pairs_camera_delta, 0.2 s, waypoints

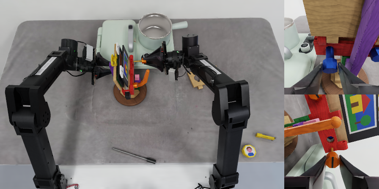R 19 -140 850, -98 7 16, -17 -62 -77, 22. L -123 -110 860, 95 7 31, 7 90 -44, 24. Camera 873, 0 -42 -91

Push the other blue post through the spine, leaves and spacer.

R: position x=+0 y=+0 z=+0 rotation rx=+0.1 ry=+0.0 rz=-0.1 grip=-6 | L: position x=+19 y=-16 z=+1 rotation rx=+4.1 ry=+1.3 rz=+1.6 grip=-5
